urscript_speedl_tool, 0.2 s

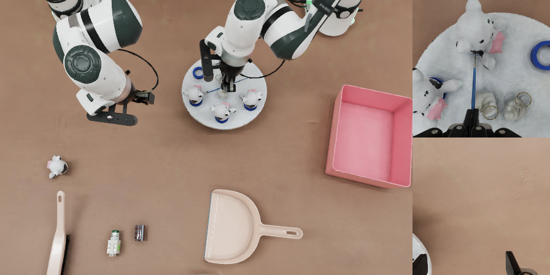R -241 819 414, 0 97 26, -99 -4 13, 84. L 40 886 497, -13 99 -1, -12 0 99, 3. Camera 1047, -2 94 34, 100 2 0

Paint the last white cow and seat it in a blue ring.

speedl(in_tool([0.110, 0.151, 0.041, 0.27, 0.10, -0.82]), a=5) # right
rq_move(13) # right
speedl(in_tool([-0.084, 0.042, -0.073, 0.05, 0.02, -0.29]), a=5) # left
rq_move(255) # left
